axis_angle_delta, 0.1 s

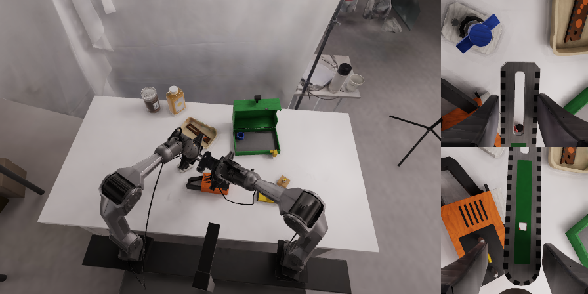R 285 -6 142, 43 17 -89, 84 -45 32, 49. L 354 99 130, 29 -13 -95, 83 -46 32, 32. Camera -150 -30 1059, 51 2 -86, 6 -100 1

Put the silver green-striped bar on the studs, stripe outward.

right position: 0.6 -0.1 -0.4; rotation: 0.53 -0.51 -0.68 0.8; gripper: 5.0
left position: 0.0 0.0 0.0; rotation: 0.80 -0.32 -0.51 0.1; gripper: 0.0
